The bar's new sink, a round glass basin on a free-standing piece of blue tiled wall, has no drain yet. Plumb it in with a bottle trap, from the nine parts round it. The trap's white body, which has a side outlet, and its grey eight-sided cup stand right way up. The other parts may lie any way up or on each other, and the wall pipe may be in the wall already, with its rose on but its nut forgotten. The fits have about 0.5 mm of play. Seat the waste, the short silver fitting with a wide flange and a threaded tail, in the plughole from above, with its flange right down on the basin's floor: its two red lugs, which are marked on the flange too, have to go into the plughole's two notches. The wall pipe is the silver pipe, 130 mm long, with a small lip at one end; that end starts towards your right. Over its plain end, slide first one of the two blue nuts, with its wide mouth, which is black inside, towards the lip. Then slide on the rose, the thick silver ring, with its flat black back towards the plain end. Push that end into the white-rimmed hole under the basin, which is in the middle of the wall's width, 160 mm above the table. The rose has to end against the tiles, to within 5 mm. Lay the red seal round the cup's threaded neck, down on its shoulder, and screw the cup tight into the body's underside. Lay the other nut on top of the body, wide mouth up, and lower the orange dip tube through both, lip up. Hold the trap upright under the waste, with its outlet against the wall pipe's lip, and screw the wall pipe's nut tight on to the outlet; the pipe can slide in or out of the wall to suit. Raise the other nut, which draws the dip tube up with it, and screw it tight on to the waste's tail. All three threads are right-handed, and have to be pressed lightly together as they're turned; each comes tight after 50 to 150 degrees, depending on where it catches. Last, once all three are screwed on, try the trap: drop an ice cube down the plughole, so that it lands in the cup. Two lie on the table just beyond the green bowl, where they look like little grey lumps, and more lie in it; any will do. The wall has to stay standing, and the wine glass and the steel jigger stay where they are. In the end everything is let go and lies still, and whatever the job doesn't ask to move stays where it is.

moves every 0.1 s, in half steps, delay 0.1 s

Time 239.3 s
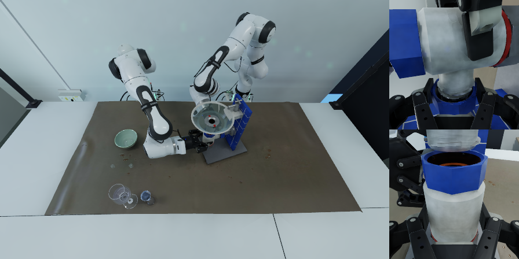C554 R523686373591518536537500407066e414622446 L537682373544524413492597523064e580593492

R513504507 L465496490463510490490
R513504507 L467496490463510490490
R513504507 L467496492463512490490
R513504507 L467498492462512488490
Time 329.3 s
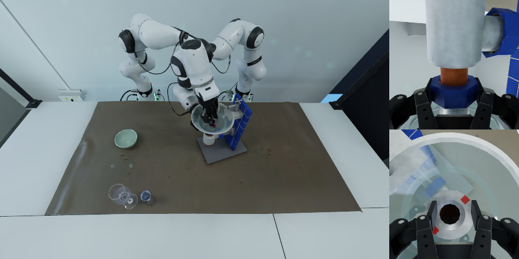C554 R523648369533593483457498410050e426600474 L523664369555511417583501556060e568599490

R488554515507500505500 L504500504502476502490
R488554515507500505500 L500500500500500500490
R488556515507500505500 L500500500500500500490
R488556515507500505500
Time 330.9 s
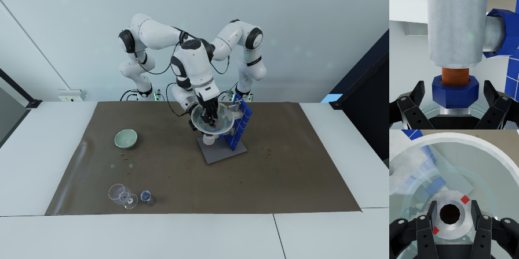C554 R523648369533593483457498410050e426600474 L522664368557510419582501558088e567599489

R488556515507500505500
R488556515507500505500
R488556515507500505500
R488556515507500505500
R488556515507500505500
R488532515507500505500 L485498524
R488508515507500505500 L467496548
R488488515507500505500 L453492570
R489466513506500503500 L447490588
R493450507 L455488600500498498500
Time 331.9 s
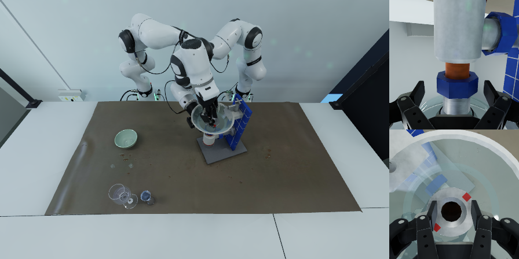C554 R522647370532594484458499409050e426600474 L518664373556511418583502556088e566599491

R496442502 L465490602502500498500
R498456500 L483492580
R500464498 L499494581502502500500
R500470498 L507494586502504500500
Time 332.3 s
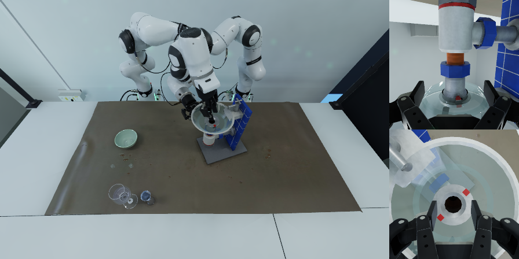C554 R522639371532594485459499409050e427601473 L511663386554511417584501554088e566597495

R502472498 L512496589502506500500
R502474500 L513494601502508500500
R502474500 L514494605502508500500
R502478502 L513492601502508500500
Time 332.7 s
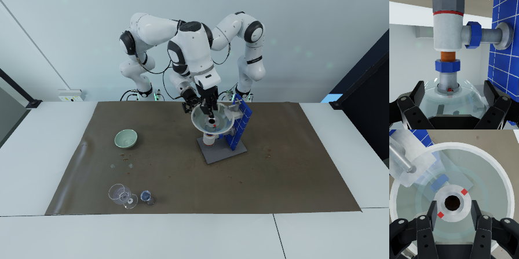C554 R521635371532594485459499409050e428602472 L511663397550513414587501550088e571594500

R502484502 L512492575
R502490502 L513492563500504500500
R502494504 L512492555
R502496504 L510494551500500500500
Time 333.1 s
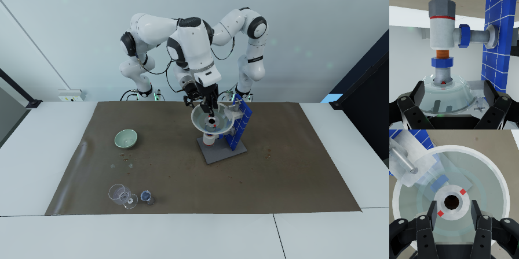C554 R521632370532594485459499409050e428603471 L512663408545514412589501546088e577591505

R502496504 L507494547
R503496506 L507492544500500498500
R503496506 L506492538
R503496506 L506492536
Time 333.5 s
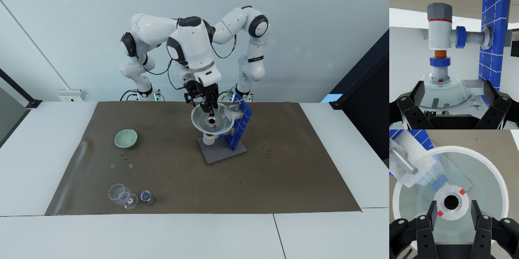C554 R521632370532594485459499409050e429603470 L512663413543514411590501544088e579590507

R503498506 L506492534500500498500
R503498506 L506492534
R503498506 L505492530
R503498506 L507490525
